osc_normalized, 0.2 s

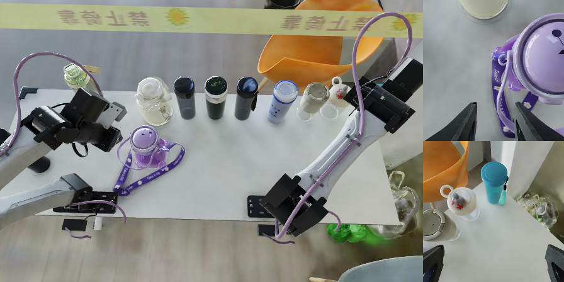R 216 -518 328, 51 -48 -72, -69 -73 0, 88. L 169 201 192, 35 -19 -92, -48 -88 0, 31. Camera -177 -99 926, 42 1 -91, 3 -100 0

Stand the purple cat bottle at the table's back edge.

[0.000, 0.000, 0.000, 0.000, 0.000, 0.000, -1.00, -0.003, -0.010, -0.104, 0.000, -0.005, -0.017, 0.34]
